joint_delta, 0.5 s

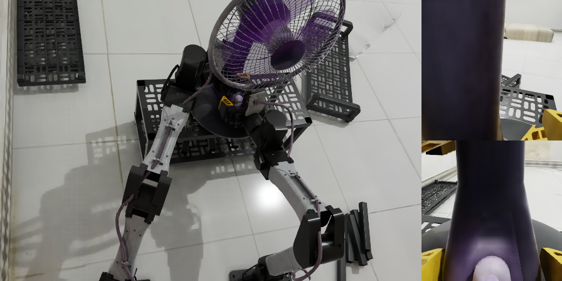R joints 7 88 62 20 -10 -3, 486 -132 298, 95 29 -10, 29 -96 2, 75. L joints -22 128 132 -5 45 -2, 530 -115 391, 40 -92 -2, -92 -40 4, 82. Camera -112 217 1093, 47 -26 -84, -13 -96 23

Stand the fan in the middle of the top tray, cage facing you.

R489501488522482503459 L506503494522509509459
